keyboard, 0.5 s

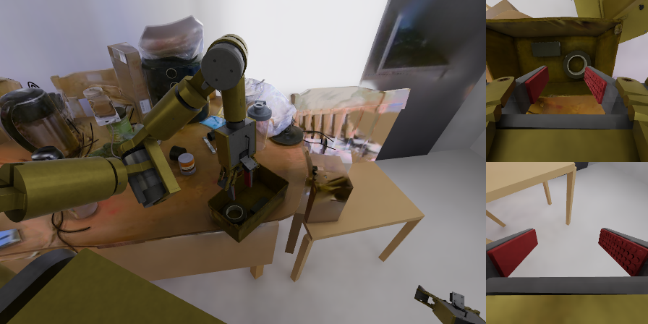R 621 813 272, 33 69 64, 91 -4 -42, 83. L -7 477 426, 4 100 -5, -70 0 -71, 56. Base. Head 24 42. Camera 578, 0 66 75, 100 0 0

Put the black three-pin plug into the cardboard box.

L> d17 r5 w46 k2 q12 l6 x1
